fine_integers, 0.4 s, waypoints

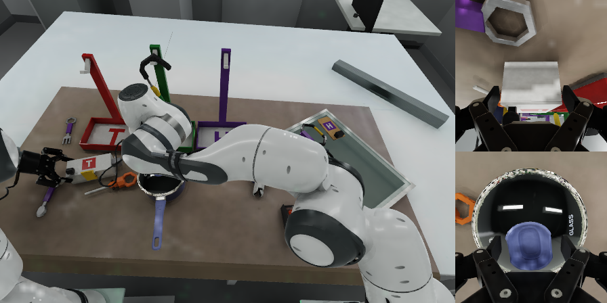R 418 211 129, 0 0 -100, 9 -100 0, 76. L 439 560 38, 22 -67 -71, 95 31 0, 88. Camera 5 0 851, 57 -2 -82, 4 -100 5
41790,21066,12908,-31380,-1345,-9,7622,43878,56040,3784,14367,19731,-5907,8760

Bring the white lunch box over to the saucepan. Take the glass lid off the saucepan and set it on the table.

41821,21092,12972,-31393,-1356,35,7626,43843,56147,3867,14331,19744,-5912,8757
